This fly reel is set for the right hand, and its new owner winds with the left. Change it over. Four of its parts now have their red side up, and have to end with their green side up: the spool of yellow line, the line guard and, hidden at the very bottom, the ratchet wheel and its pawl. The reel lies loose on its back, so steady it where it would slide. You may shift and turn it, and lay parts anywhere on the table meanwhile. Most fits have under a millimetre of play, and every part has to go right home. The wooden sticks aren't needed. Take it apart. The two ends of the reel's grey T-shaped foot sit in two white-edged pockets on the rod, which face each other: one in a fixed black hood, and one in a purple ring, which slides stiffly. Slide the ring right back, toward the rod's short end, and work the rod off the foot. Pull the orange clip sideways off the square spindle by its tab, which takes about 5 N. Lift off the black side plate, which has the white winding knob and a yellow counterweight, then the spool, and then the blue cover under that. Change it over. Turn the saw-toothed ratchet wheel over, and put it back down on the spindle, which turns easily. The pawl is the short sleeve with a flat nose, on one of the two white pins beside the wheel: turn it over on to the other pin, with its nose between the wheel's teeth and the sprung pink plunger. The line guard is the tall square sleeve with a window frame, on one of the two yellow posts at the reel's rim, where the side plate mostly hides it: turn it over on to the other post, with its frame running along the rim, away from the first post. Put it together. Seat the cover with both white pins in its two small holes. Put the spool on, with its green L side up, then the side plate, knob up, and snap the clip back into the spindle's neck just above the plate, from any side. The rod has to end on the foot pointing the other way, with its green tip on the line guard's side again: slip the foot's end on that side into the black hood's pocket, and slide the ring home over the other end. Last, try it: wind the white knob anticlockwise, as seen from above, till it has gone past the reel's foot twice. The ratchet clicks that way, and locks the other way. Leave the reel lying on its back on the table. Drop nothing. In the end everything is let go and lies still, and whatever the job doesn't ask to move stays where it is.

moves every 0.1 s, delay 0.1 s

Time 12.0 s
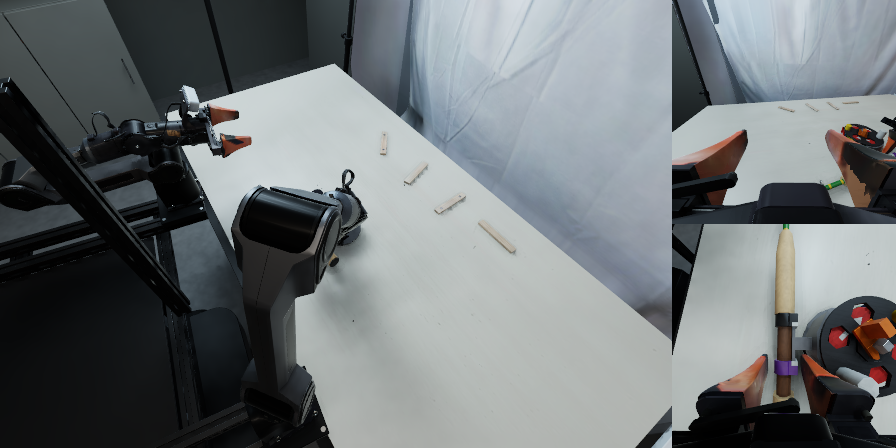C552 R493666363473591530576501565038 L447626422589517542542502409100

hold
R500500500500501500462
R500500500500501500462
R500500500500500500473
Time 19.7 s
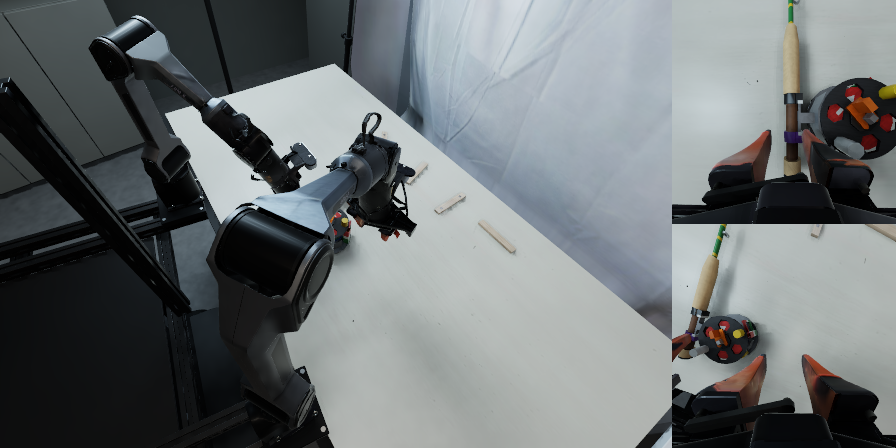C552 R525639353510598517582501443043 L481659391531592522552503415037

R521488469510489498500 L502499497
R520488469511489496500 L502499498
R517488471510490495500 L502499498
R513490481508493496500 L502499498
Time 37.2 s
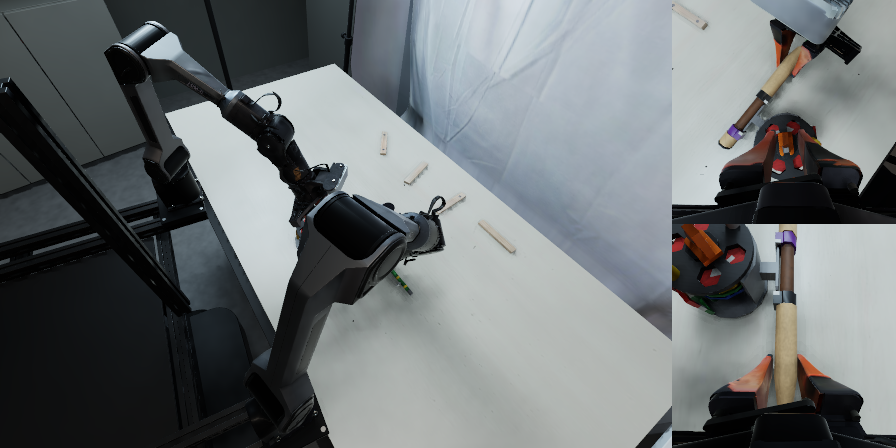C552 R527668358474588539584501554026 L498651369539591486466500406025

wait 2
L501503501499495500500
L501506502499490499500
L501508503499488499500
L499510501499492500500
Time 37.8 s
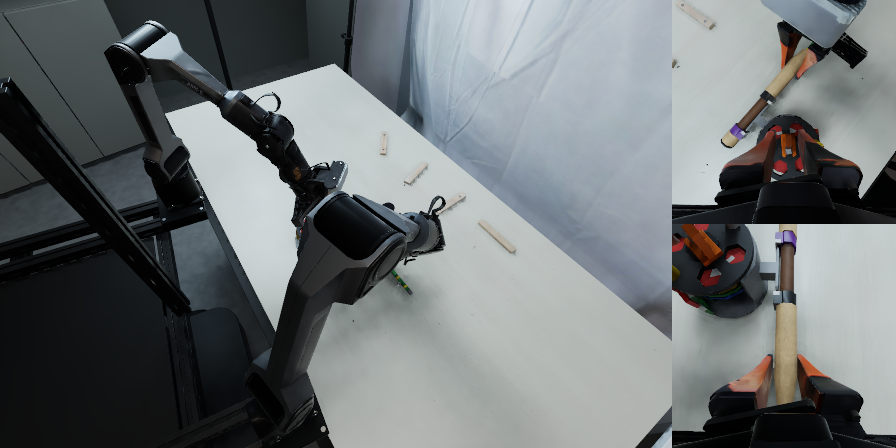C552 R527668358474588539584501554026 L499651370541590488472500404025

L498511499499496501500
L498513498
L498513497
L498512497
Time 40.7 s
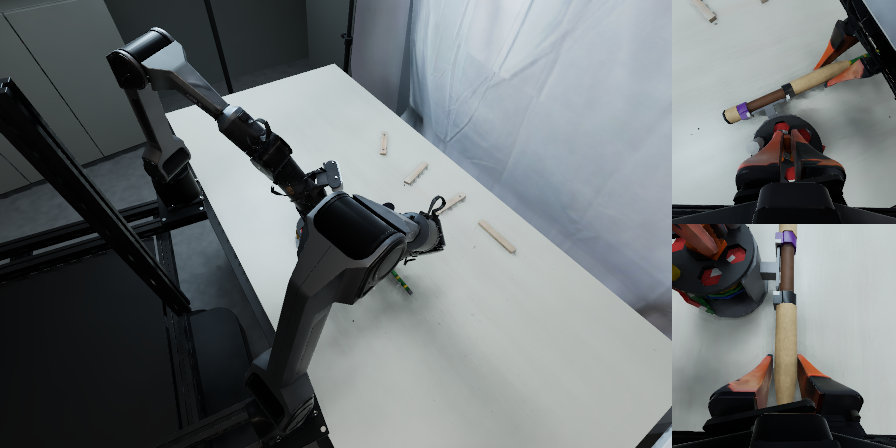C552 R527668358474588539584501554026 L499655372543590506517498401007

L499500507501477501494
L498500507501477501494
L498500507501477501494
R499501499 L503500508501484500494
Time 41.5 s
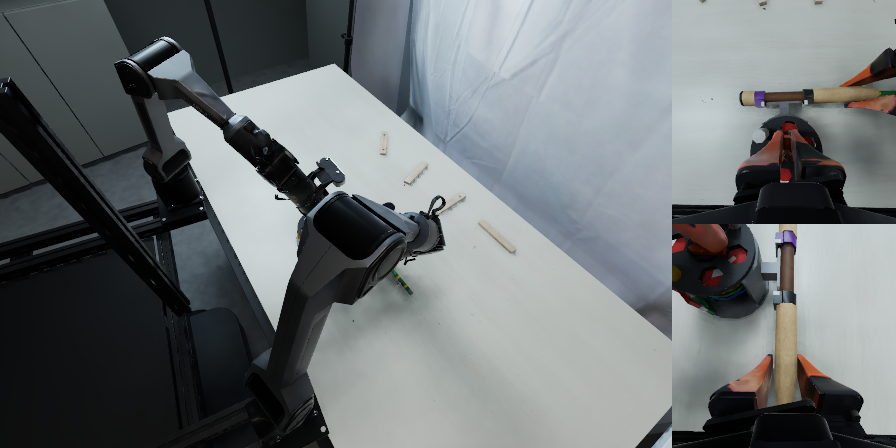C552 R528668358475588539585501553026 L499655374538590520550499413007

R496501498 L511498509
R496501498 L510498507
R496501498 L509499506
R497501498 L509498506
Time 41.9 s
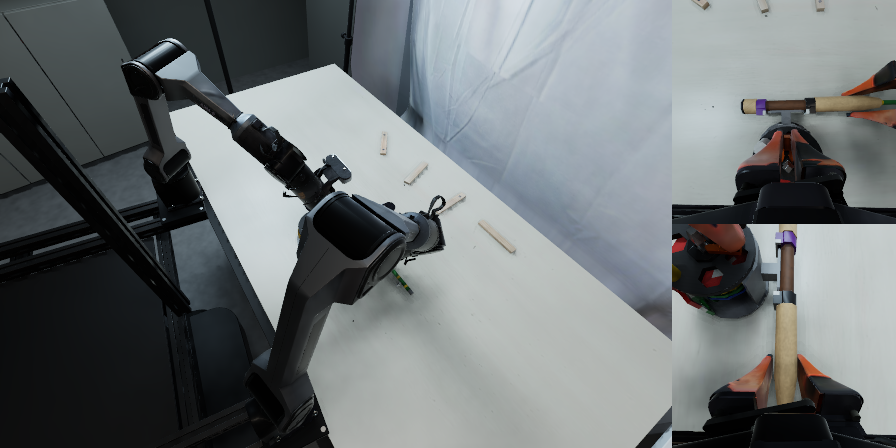C552 R528668358475588539585501553026 L503655377538590521550499414007

R498501499 L509498505
R499501499 L509498505
L506498503
L504498502
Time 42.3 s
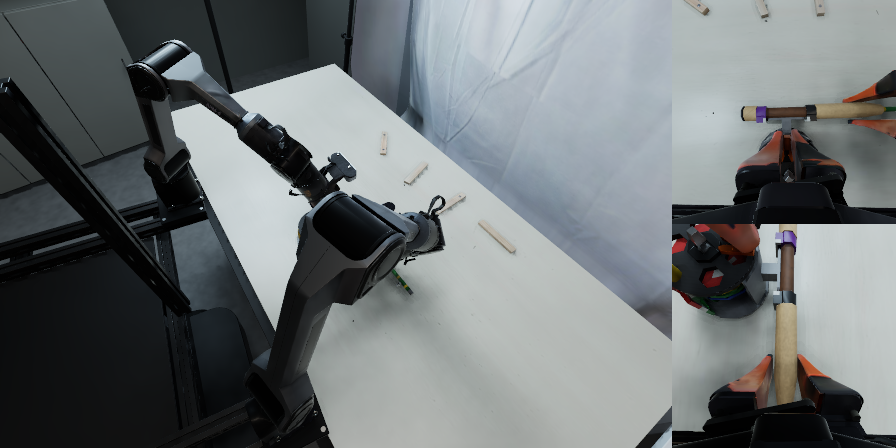C552 R528668358475588539585501553026 L505655379538590522550500413007

L502498501
L502498501
L502497500
L502497500
L501498500
hold
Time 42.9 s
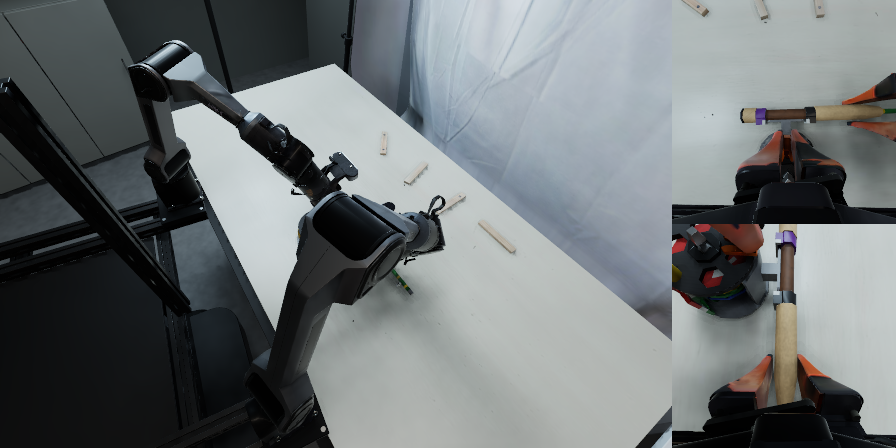C552 R528668358475588539585501553026 L506655379538590521550499413007

hold
hold
R500501500 L500488501
R502500501 L500478501
R509500505501500499490 L495471495500506501493
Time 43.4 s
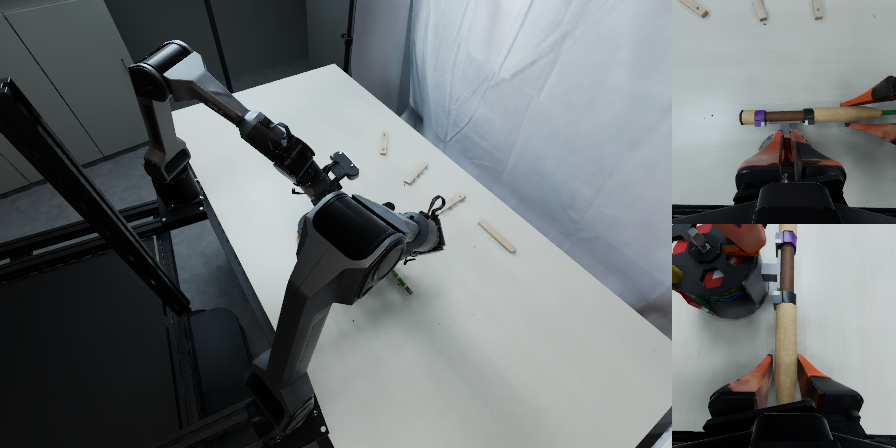C552 R527668358474588539585501553026 L506654379538590521550499413007

R515500509 L489467490500511502493
R522488513 L486476484500515502493
R528476515501502497490 L485486482500517503493
R527473513501503497490 L487493482500516502493
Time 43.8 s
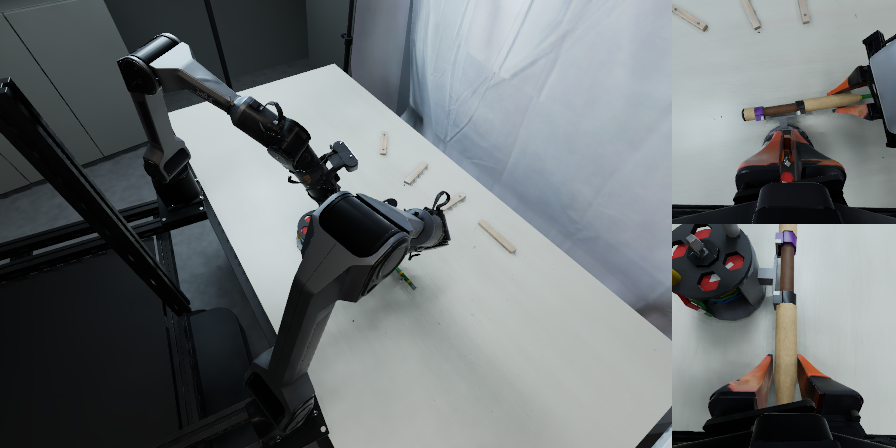C552 R530666361472588539583501556026 L504646376537591517541501409007

R518483505500504498490 L484497480499518503493
R510493499499504500490 L482499478499520503493
R508497498499504499490 L481499475499523502493
R509497500500503498490 L480498473498524501493
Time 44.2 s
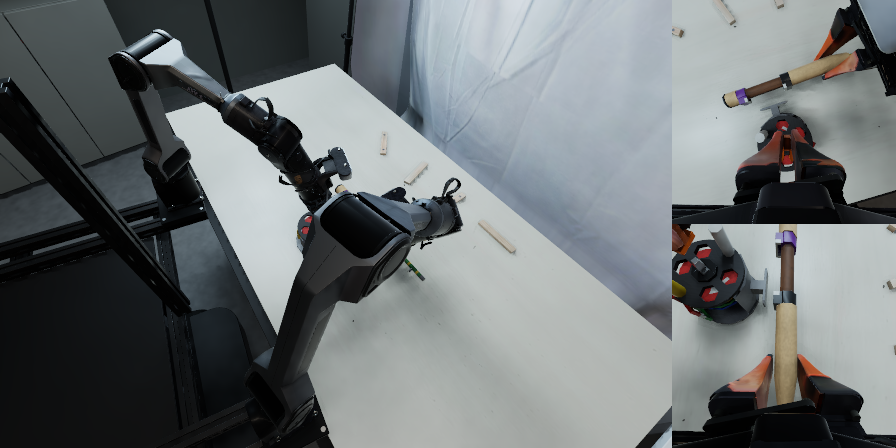C552 R532661362472588539583502556026 L499646371535593510521502402007

R510497501500503498490 L480497473498525500493
R510497501501504498490 L480497474498525499493
R511497502501504498490 L480497474498525498493
R510497502501503498490 L480496475498524498493
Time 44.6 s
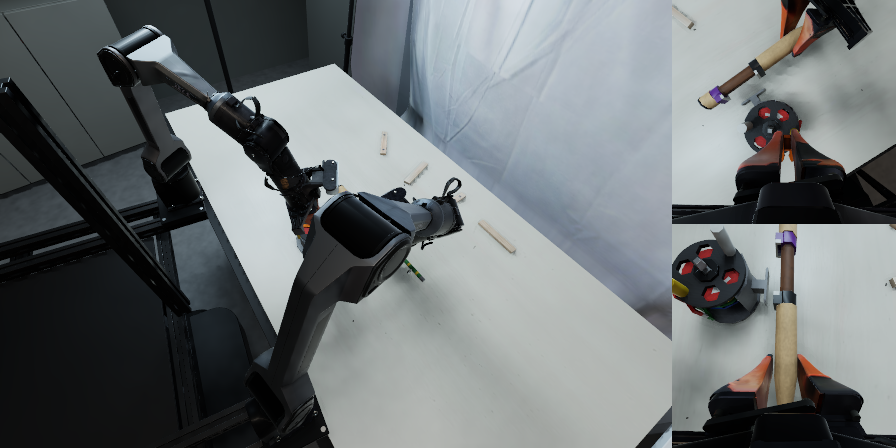C552 R532661362472588538583503555026 L492646363534594499495501400007

R508498502501502498490 L480496476498524497493
R505499502 L479495476498524497493
R503500501 L479496477498524496493
L479496478498524496493
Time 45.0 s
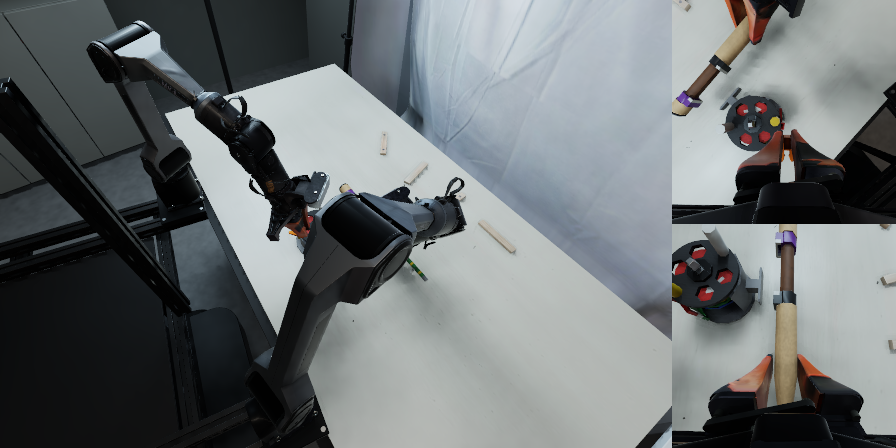C552 R534661362473588539584501554026 L486646356532594489468500405007

L479498479497524495493
L479500479497524494493
L481513480497522494493
L483525482498519494493
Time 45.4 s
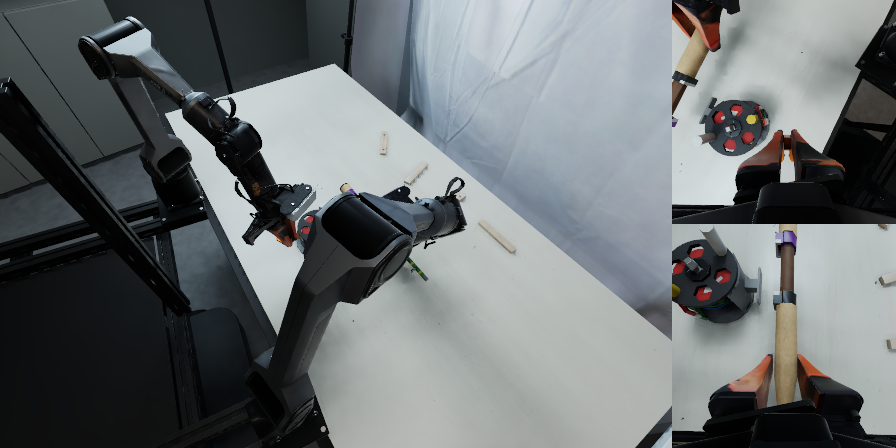C552 R535661363474588540584501554026 L479647351531593478444499417007

L488522487498513495493
L494527491499507497493
L498531495499503498493
L499532497
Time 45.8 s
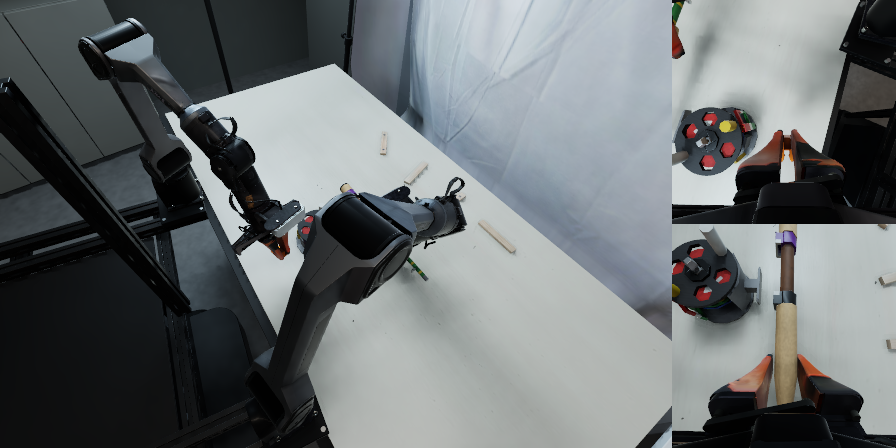C552 R535660363474588540584501554026 L475655347531591473433501426007

L499528498
L500519497
L500516497
L499514498
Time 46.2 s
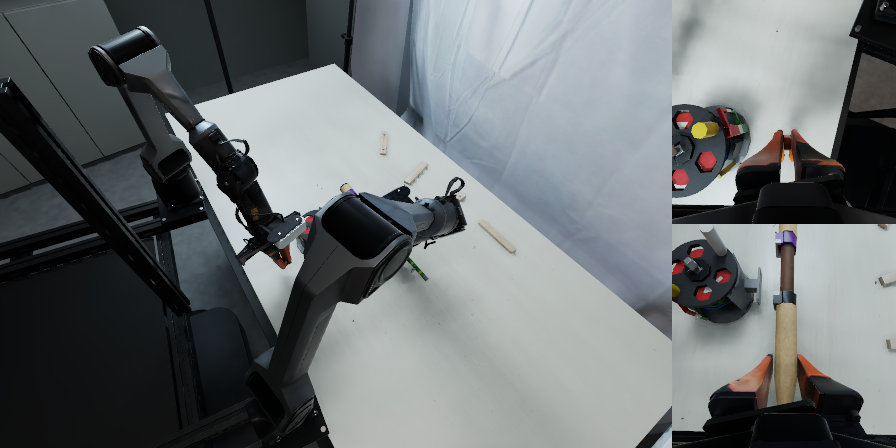C552 R535660363474588540584501554026 L476663347531591472433500426007

L498514499
L498513499
L498512499
L498511499
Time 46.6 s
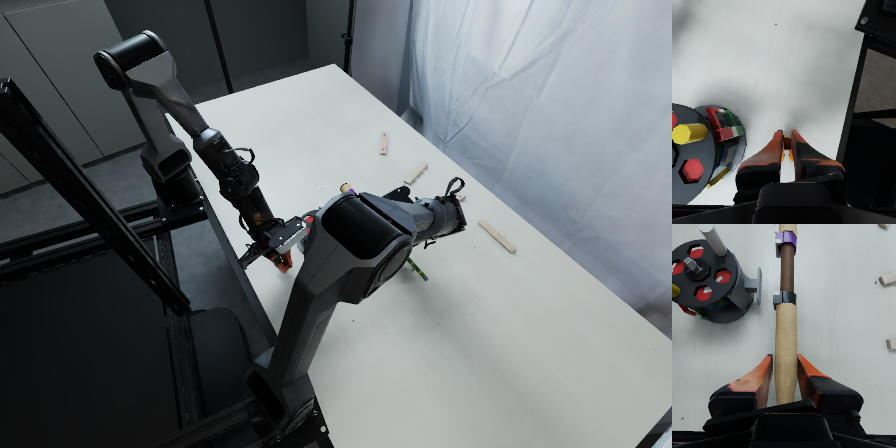C552 R535660363474588540584501554026 L476667347531591472433500426007

L498511499
L498510499
L498507500
L498504500
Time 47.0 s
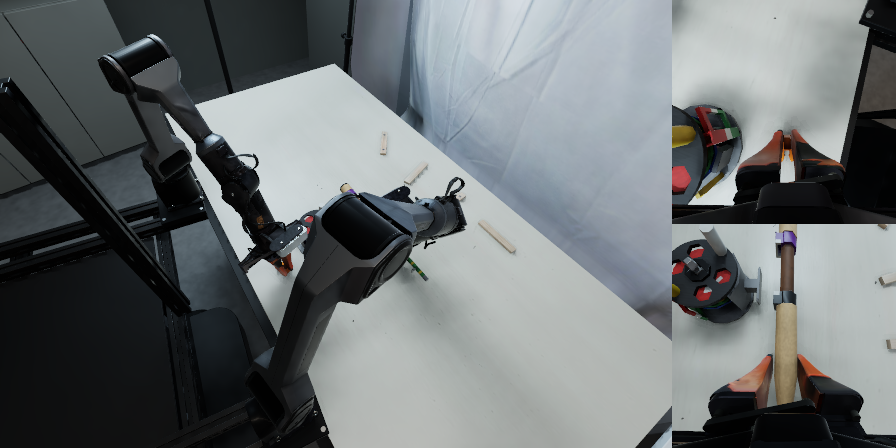C552 R535660363474588540584501554026 L476670346531591471433500426007

L498503500
L498503500
L498503500
L498502500
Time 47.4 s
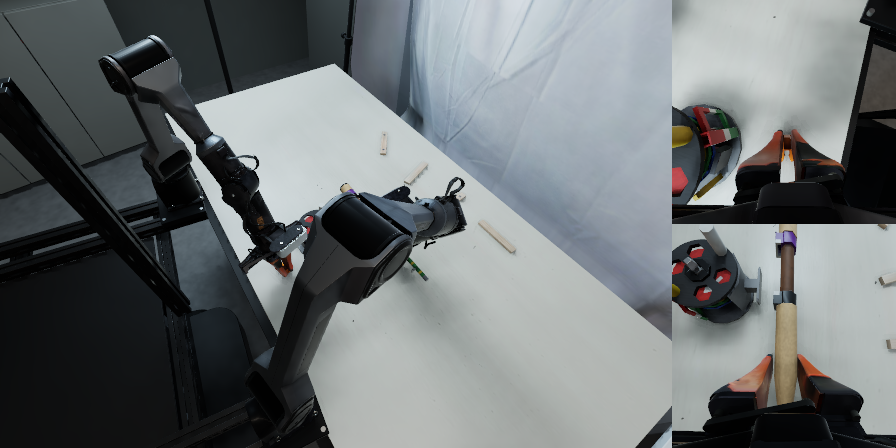C552 R535660363474588540584501554026 L476670346532590471432500426007

L498501500
hold
hold
hold
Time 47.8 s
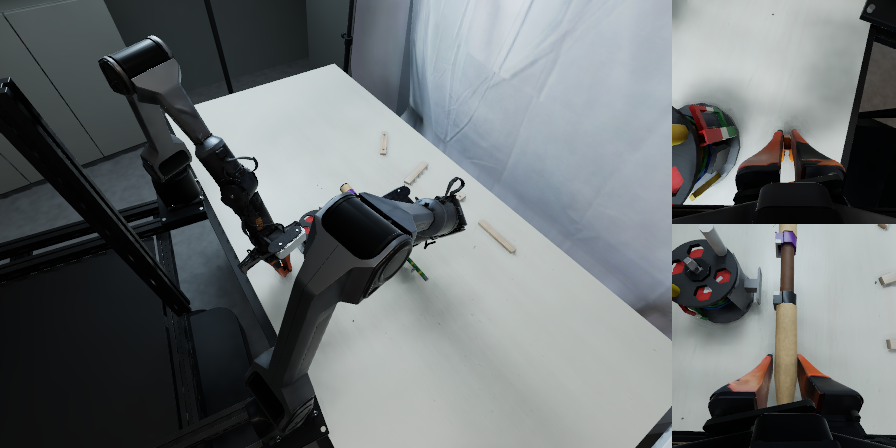C552 R535660363474588540584501554026 L475670346532591472432501426007

hold
R497490506502507503490 L500500501500500500514
R494481512503514506490 L500500500500500500514
R491472517505520508490 L500485500500500500510
R488468521506522509490 L500471501
R489478515504515507490 L503459504497495502500
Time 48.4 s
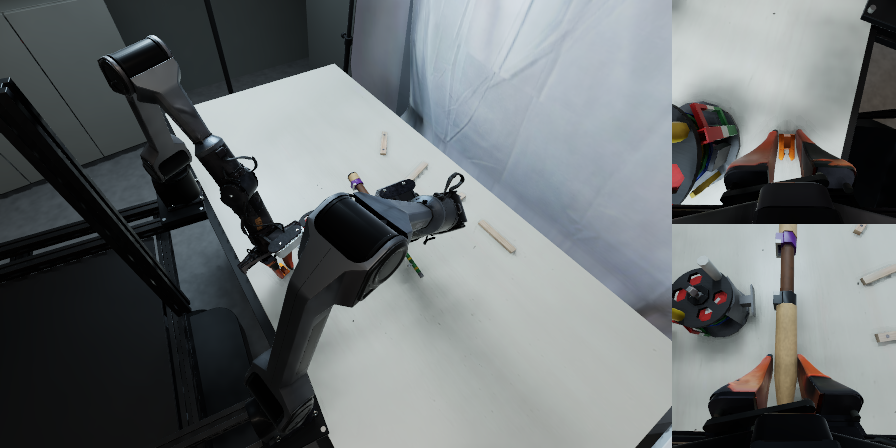C552 R535655365476586546591504540026 L475669346531591472433500426019

R492489508502508505490 L507454507494491503500
R493497503501503503490 L510461511491485505506
R495498502 L511469514490482506506
R492488507503508505490 L512475514489480507506
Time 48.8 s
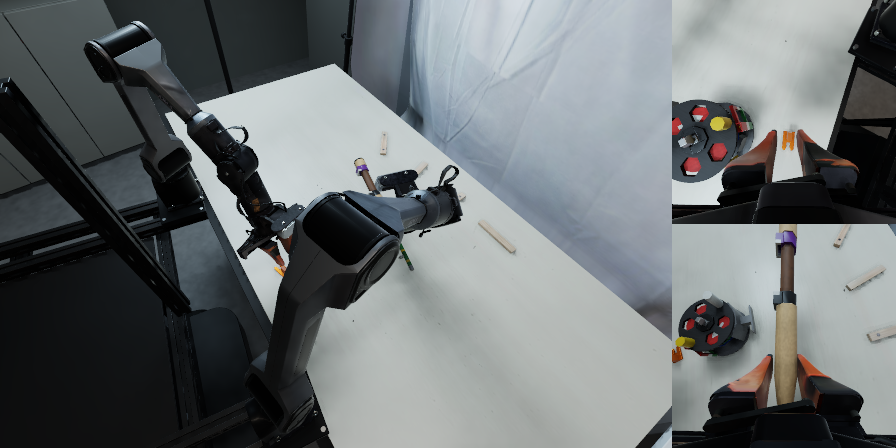C552 R533651368477584550595507532026 L477657348532590470441494420023

R488478512505514509490 L512477513488479507500
R487471515506518512490 L512476512486479507500
R487468517507520513490 L512475512485479506500
R486468516507520514490 L512473511485480506506
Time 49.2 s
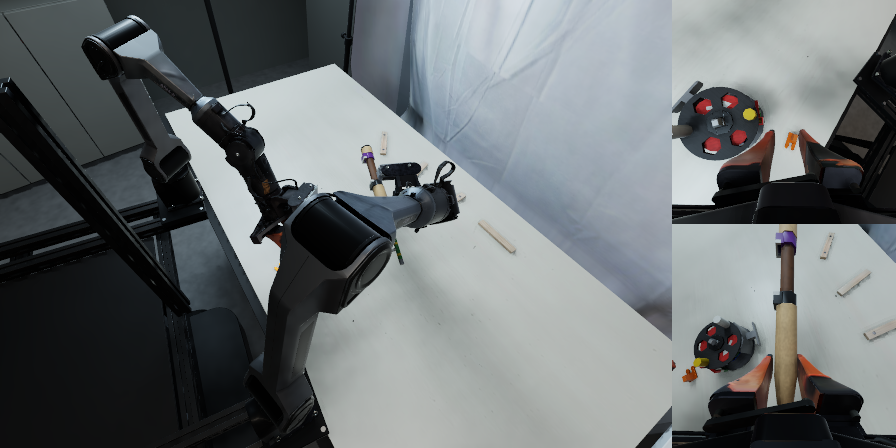C552 R530645371478579556597514518026 L481652353532588466462480410028

R485468515507519514490 L512472511484480505506
R486468514507519515490 L511471510484480505506
R486467513507518515490 L511471510483481505500
R486467512506517516490 L511469510483482505505
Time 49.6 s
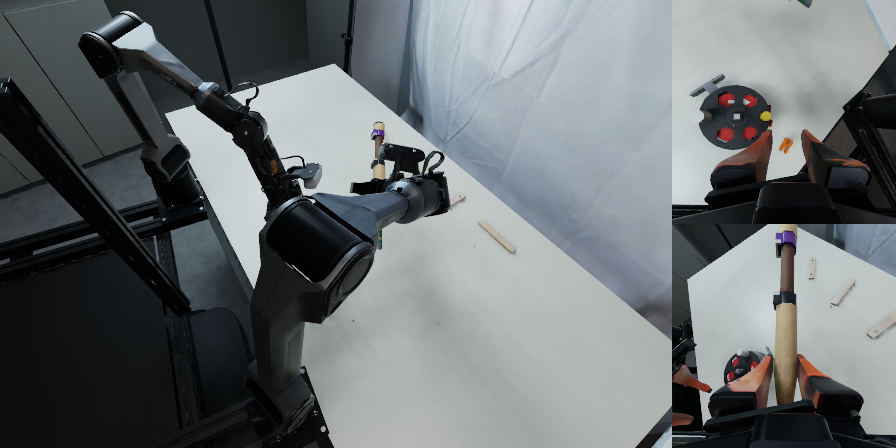C552 R526635376479572566596529499026 L485645357536585461486463408035

R486467511507517517490 L512467511482482504500
R485467510507517518490 L512465511482482503505
R485467509507516518490 L512464511481483503500
R485467508507515518490 L511463511480484502506
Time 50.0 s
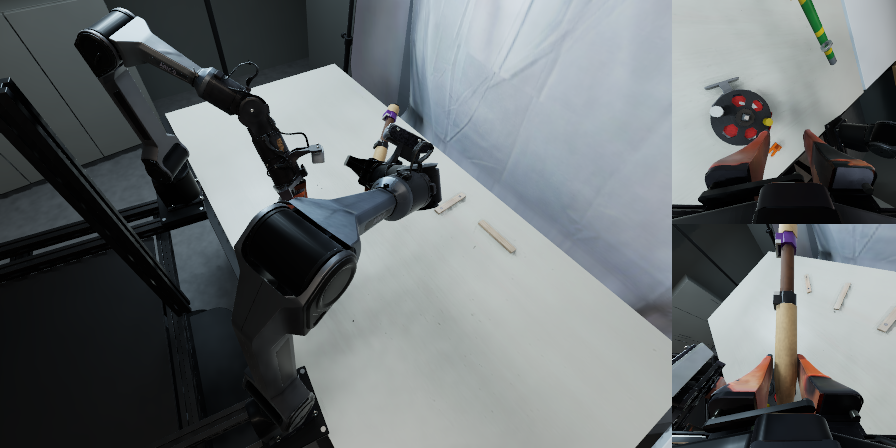C552 R522624379480563575587547483026 L489637361541579454507447415041

R485467507507514519490 L511461511480484501500
R485467506507514519490 L511458512480485501506
R485466505507513520490 L511456513479485500500
R485466504507513520490 L510455514479485499505
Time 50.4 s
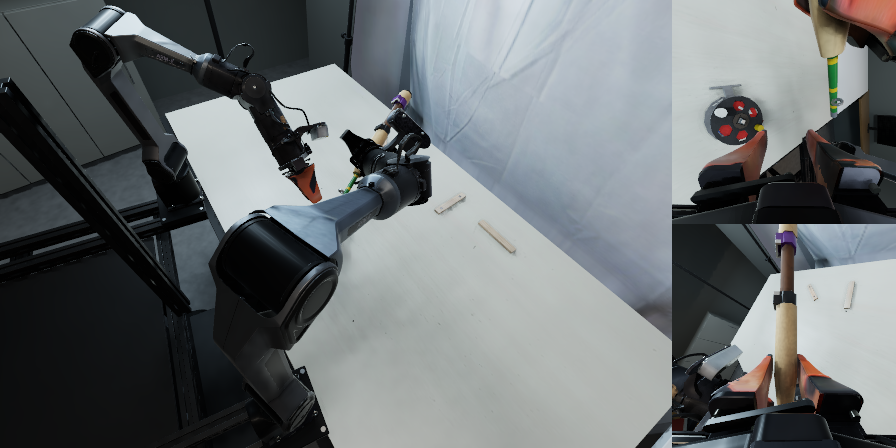C552 R518613382481554582571565474026 L493626366550570448524432431048

R484467503507512520490 L509454513479486499500
R484467502507511521490 L508451514478487498500
R485467501508510521490 L507449516478488496500
R485468500508510522490 L505446517478489495500
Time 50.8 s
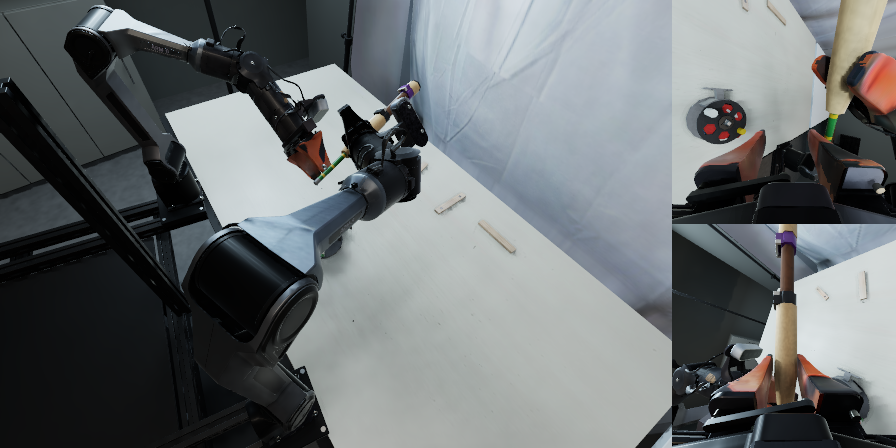C552 R513603382481544588551581471026 L497614372560557444535418454052

R485468499507509522490 L504444518478489494500
R484468498507508522490 L503442519478489493500
R484468497507507522490 L501441520478490492500
R485471496506506521490 L499443519479492491500
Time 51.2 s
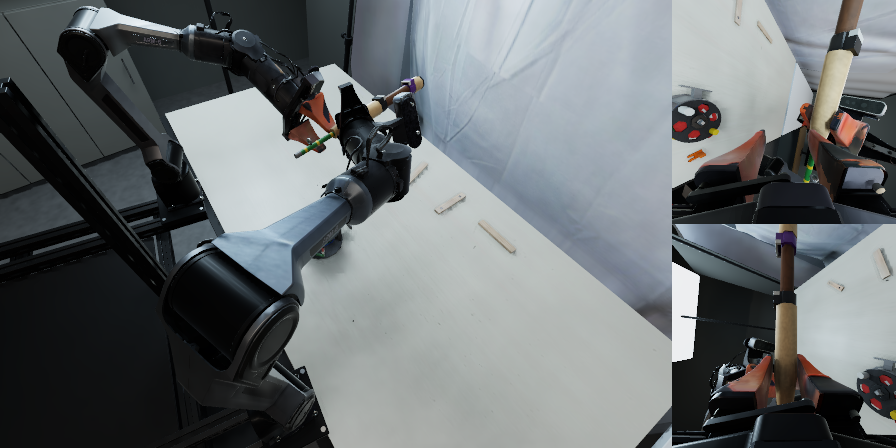C552 R508592382482532593526593473026 L500599380571541443536409480052

R487474496506506519490 L497445517481493491500
R489478497505505516490 L496452513485495492500
R489477495505504517490 L503454507486496491500
R487474494506503520490 L511454501486496490500
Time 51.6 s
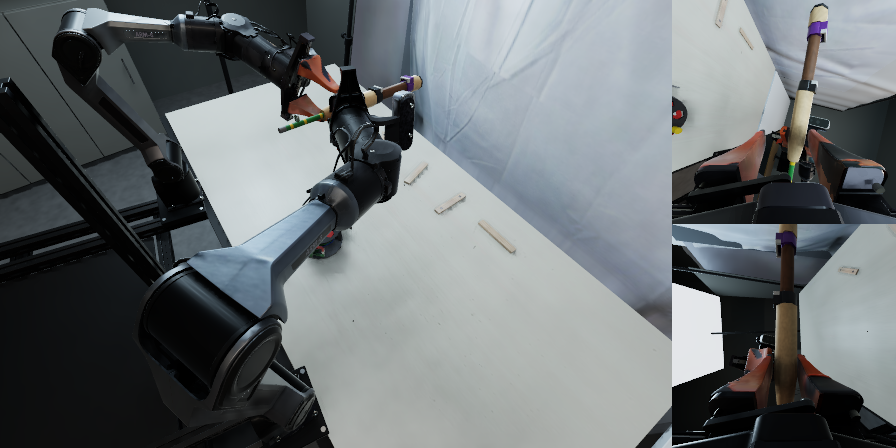C552 R505584381482523596504597477026 L501585386580524445531405502052

R487477494505502517490 L509465499490498492500
R490483495504502513490 L505479500494499495500
R492488497503501509490 L502491500497500498500
R494490498502501508490 L501494499
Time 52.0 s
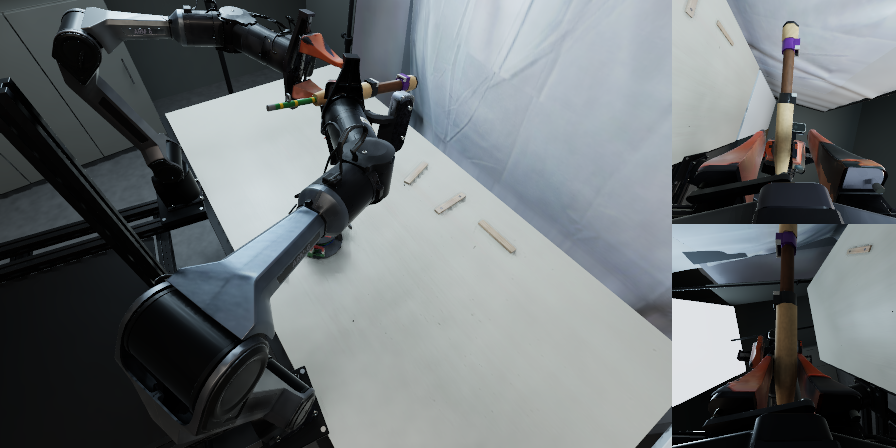C552 R502577379482515597486597482026 L503576387583513446524404513052

R494491498502501507490 L501495499
R494491497502501507490 L501495499
R495491497502501505490 L500495499
R496494498502501503490 L500496499
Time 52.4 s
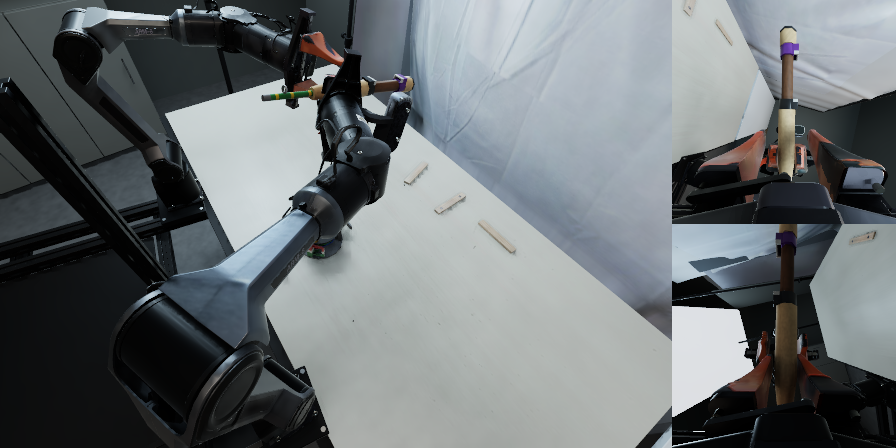C552 R501574378483512598478596484026 L504576387583513446523404514052

R497497499 L499498499
R498498500
R498499500
R498498500
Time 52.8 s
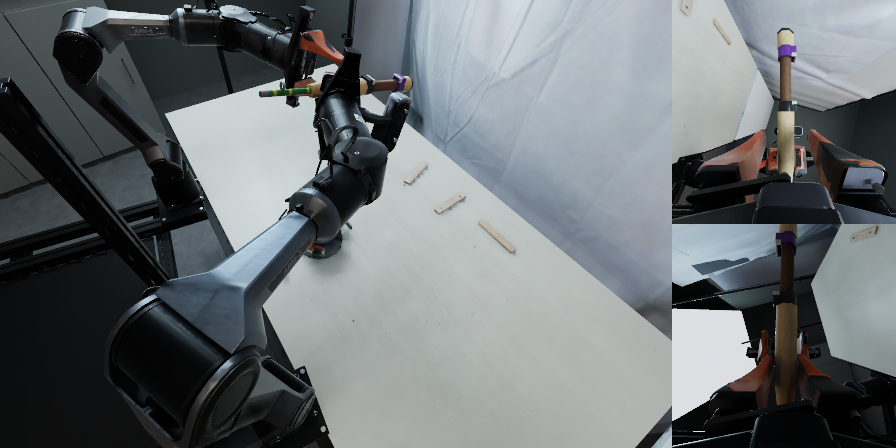C552 R500574378483511598476596485026 L504575387583512446523404514052

R498498500
R498499500
hold
hold
hold
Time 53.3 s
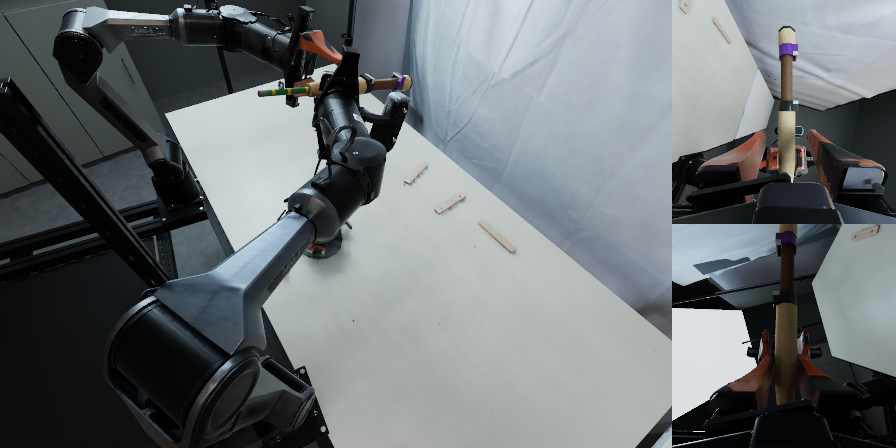C552 R500573378483511598476596485026 L503575387583512445523404514052

hold
hold
L505501496
L509501493
L509501494
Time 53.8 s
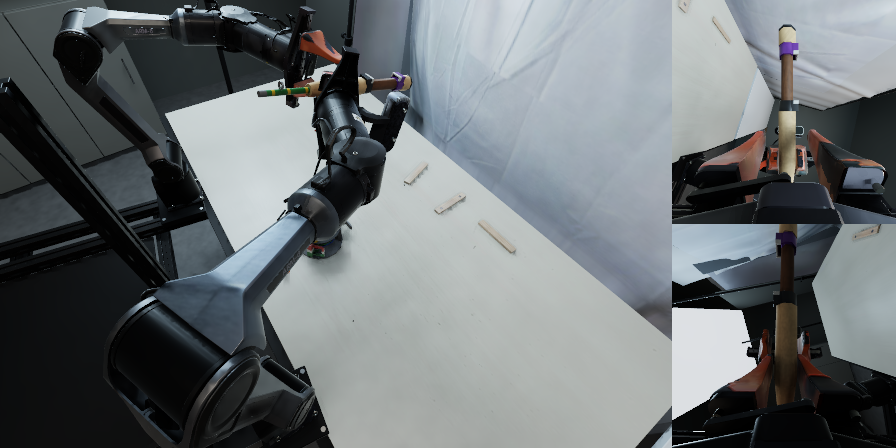C552 R500573378483511598476596486026 L504575386582512445523404514052

L510500496500499500500
L510500497
L510500496500499501500
L509500498
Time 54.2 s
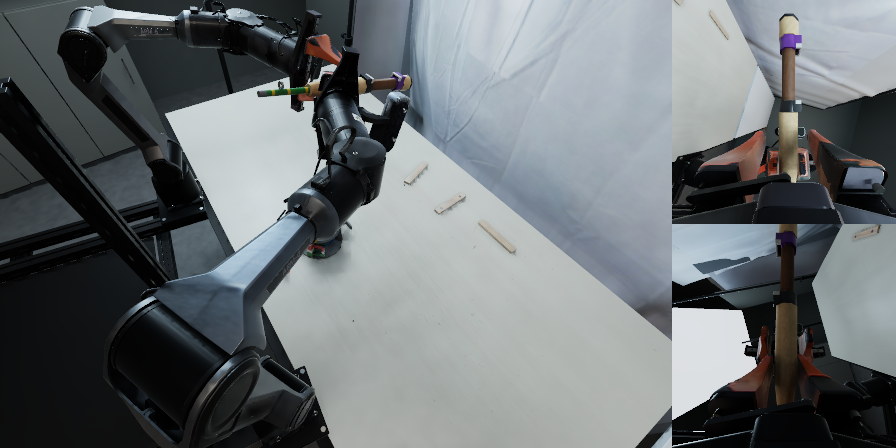C552 R500573378483511598476596486026 L506576383582512444523404514052

L509500498
L509501498
L510502498
L508501499
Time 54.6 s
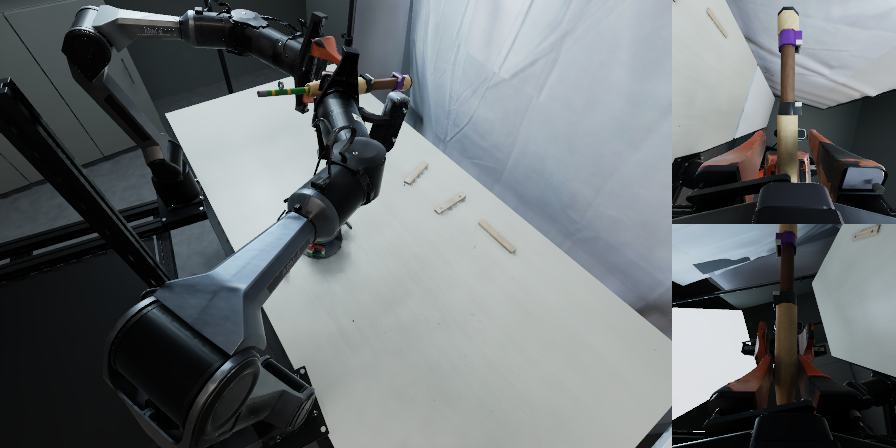C552 R500573378483511598476596486026 L509576382582512444524404513052

L506500500
L504499501
L503499501
L503500502
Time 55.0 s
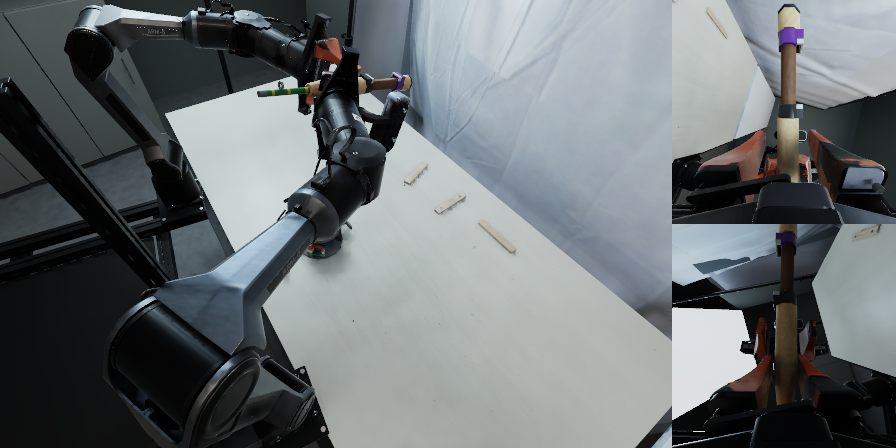C552 R500573378483511598476596486026 L510576381582513444524404513052

L503500502
L502500502
hold
hold
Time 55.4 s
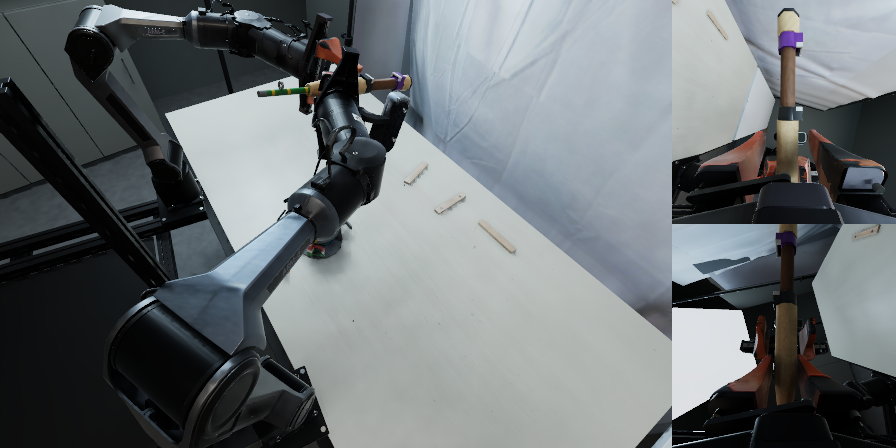C552 R500573378483511598476596486026 L510576382582513445524404514052

hold
hold
L500500500500500500460
L500500500500500500460
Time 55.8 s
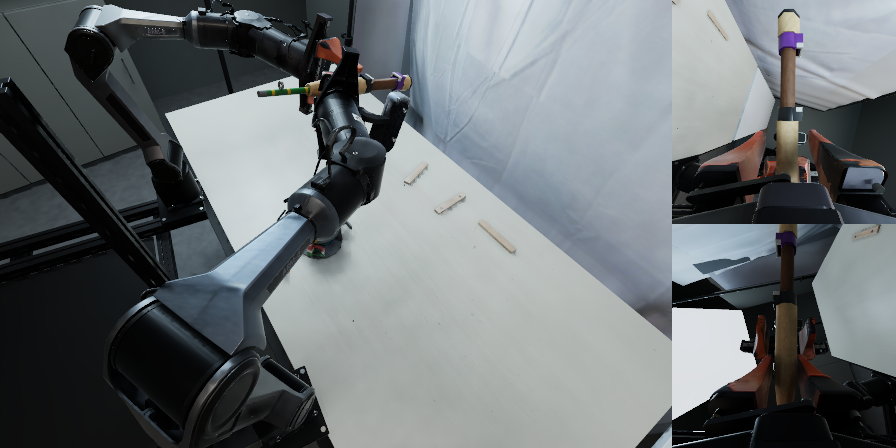C552 R500573378483511598476596486026 L510576382582513445524404514045

L500500500500500500463
L500500500500500500475
L500500500500500500475
L500500500500500500475
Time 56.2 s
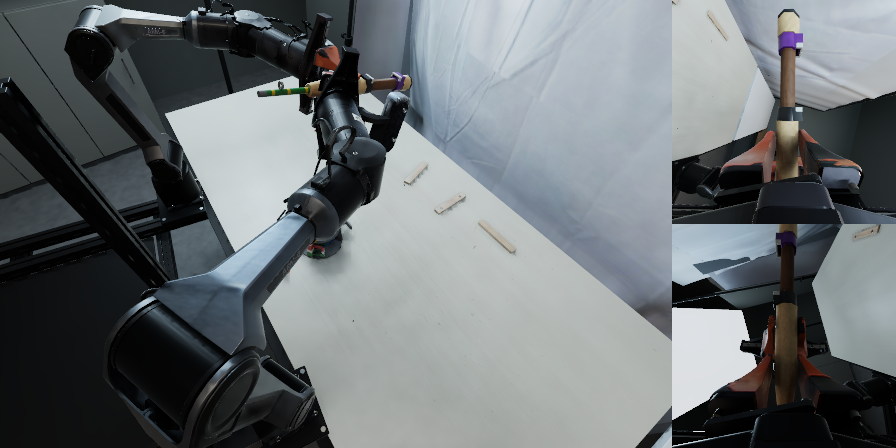C552 R500573378483511598476596486026 L510576382582513445524404514026

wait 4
R500500500500500500524
R500500500500500500524
R500500500500500500519
hold
hold
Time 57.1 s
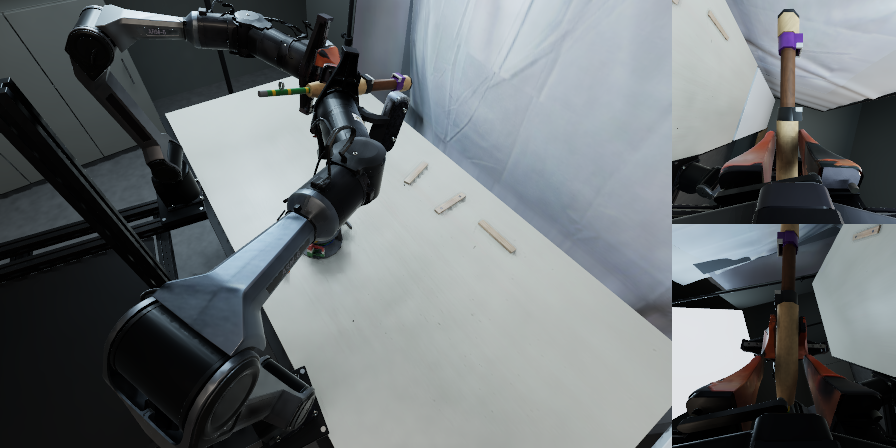C552 R500573378483510598476596486048 L510576382582513445524404514026

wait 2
R503499485 L494499504
R505498471 L488498508
R501507477497496494500 L491512511508501500490
R494518491495492486500 L495526513517501500490
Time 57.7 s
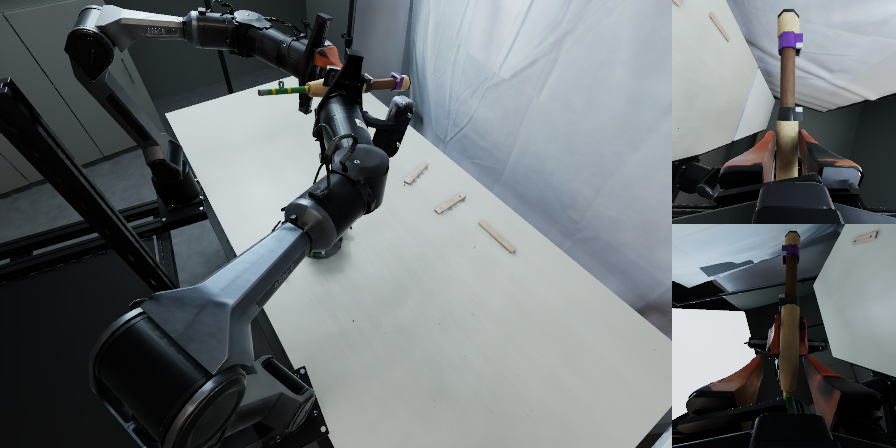C552 R501572373484509598477596487048 L510577384583513446525404514026

R493519499495493488500 L497523509515502499490
R494522503494492485500 L500529510518502500490
R494528506493491483500 L503536513520502500490
R495524506494493487500 L503530510516502501490
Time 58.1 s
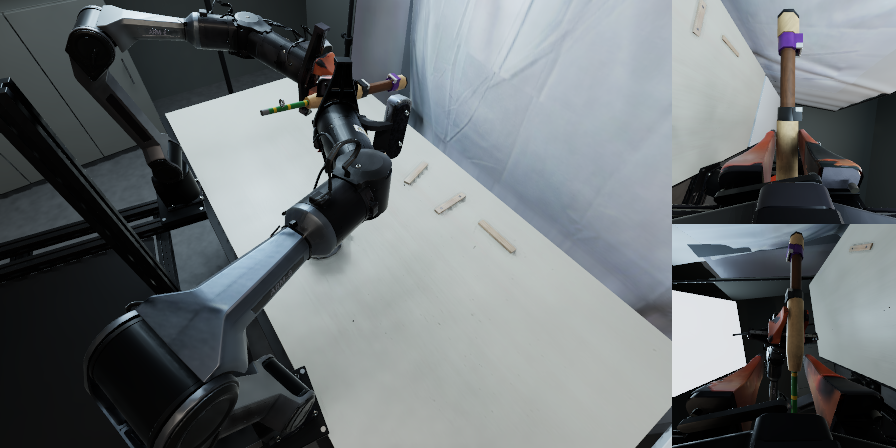C552 R499576372480516597493598482048 L509583387582521447524403498026

R494523506494492485500 L502534513518502501490
R492524506494490483500 L502537517521502502490
R492528506493488480495 L502543520525504502490
R491530505493487479495 L501547522526504502490
